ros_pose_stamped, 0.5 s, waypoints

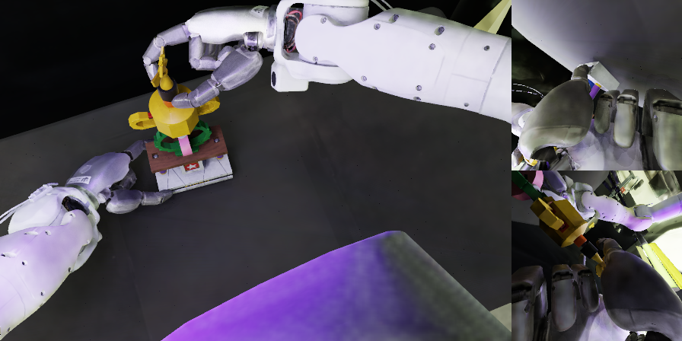R 529 12 278, -28 87 -40, -95 -31 0, 37, tips -32 -72 202, -27 -116 199, -14 -76 99, 6 -79 90, 22 -88 79. L 533 79 20, -6 -64 -77, 100 -10 1, 70, tips -54 58 199, -52 142 199, -18 73 100, 1 74 93, 22 80 85. Camera 187 29 789, 35 -14 -93, -37 -93 0
right_pose: {position: {x: 0.5291, y: 0.0123, z: 0.2779}, orientation: {x: -0.675, y: 0.494, z: 0.443, w: 0.321}}
right_gripper: {position: 0.0373}
right_thumb: {thumb_x: -0.0323, thumb_y: -0.0722, thumb_z: 0.2018}
right_index: {index_x: -0.0271, index_y: -0.1162, index_z: 0.1989}
right_middle: {middle_x: -0.0136, middle_y: -0.0763, middle_z: 0.0995}
right_ring: {ring_x: 0.0059, ring_y: -0.0790, ring_z: 0.0902}
right_little: {little_x: 0.0222, little_y: -0.0878, little_z: 0.0792}
left_pose: {position: {x: 0.5326, y: 0.0787, z: 0.0199}, orientation: {x: 0.697, y: 0.632, z: -0.249, w: 0.230}}
left_gripper: {position: 0.0696}
left_thumb: {thumb_x: -0.0539, thumb_y: 0.0583, thumb_z: 0.1986}
left_index: {index_x: -0.0523, index_y: 0.1420, index_z: 0.1994}
left_middle: {middle_x: -0.0183, middle_y: 0.0733, middle_z: 0.0999}
left_ring: {ring_x: 0.0010, ring_y: 0.0742, ring_z: 0.0930}
left_little: {little_x: 0.0216, little_y: 0.0803, little_z: 0.0853}

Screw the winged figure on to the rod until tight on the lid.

right_pose: {position: {x: 0.5290, y: 0.0134, z: 0.2784}, orientation: {x: -0.690, y: 0.473, z: 0.453, w: 0.308}}
right_gripper: {position: 0.0000}
right_thumb: {thumb_x: -0.0289, thumb_y: -0.0808, thumb_z: 0.1984}
right_index: {index_x: -0.0244, index_y: -0.1088, index_z: 0.1961}
left_pose: {position: {x: 0.5327, y: 0.0788, z: 0.0199}, orientation: {x: 0.697, y: 0.632, z: -0.248, w: 0.230}}
left_gripper: {position: 0.0270}
left_thumb: {thumb_x: -0.0540, thumb_y: 0.0581, thumb_z: 0.1986}
left_index: {index_x: -0.0521, index_y: 0.1415, index_z: 0.1994}
left_ring: {ring_x: 0.0011, ring_y: 0.0741, ring_z: 0.0931}
